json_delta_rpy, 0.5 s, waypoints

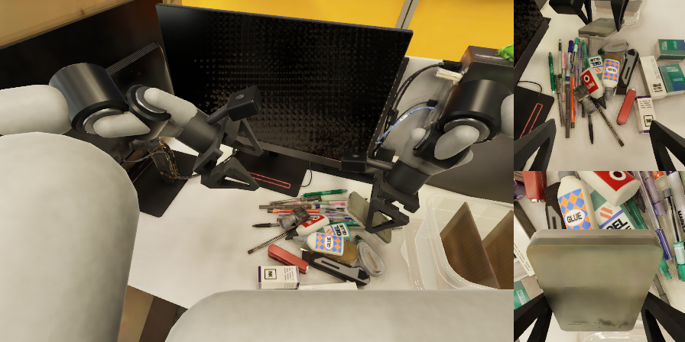R 348 -174 110, -14 27 -95, 86 -44 -25, 69. L 370 63 228, -6 -76 -65, -100 9 -2, 80. Base. Camera 61 60 538, 69 0 -72, 0 -100 0

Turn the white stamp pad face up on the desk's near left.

{"right": {"position": {"x": 4.2, "y": 37.7, "z": 32.3}, "rotation": {"roll": 16.4, "pitch": -9.7, "yaw": 2.6}, "grip": 0.70}, "left": {"position": {"x": -5.7, "y": -10.3, "z": -6.3}, "rotation": {"roll": -10.2, "pitch": 0.9, "yaw": 0.0}}}
